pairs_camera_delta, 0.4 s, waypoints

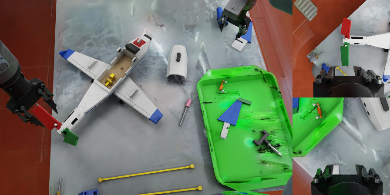R 298 -227 967, 8 31 95, -81 -53 24, 55. L -247 52 685, 20 55 81, 59 -73 35, 44. Camera 900, 0 -41 -91

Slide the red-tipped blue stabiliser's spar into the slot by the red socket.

R: position x=+84 y=-33 z=+46 rotation rx=+7.2 ry=+4.3 rz=-1.4 grip=+3 | L: position x=+0 y=+0 z=+0 rotation rx=+0.0 ry=+0.0 rz=+0.0 grip=+1
